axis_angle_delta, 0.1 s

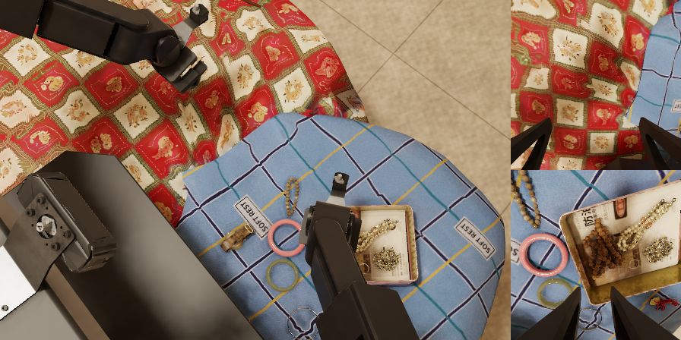R 410 -96 110, 10 -4 -99, 59 -80 9, 30. L 387 327 208, 19 2 -98, 12 -99 1, 89. Camera 137 -203 1285, 21 25 -95, 77 -64 0

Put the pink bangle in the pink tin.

right position: -4.3 6.0 -1.8; rotation: 0.78 0.25 -0.58 6.0; gripper: 3.0
left position: 0.0 0.0 0.0; gripper: 9.0
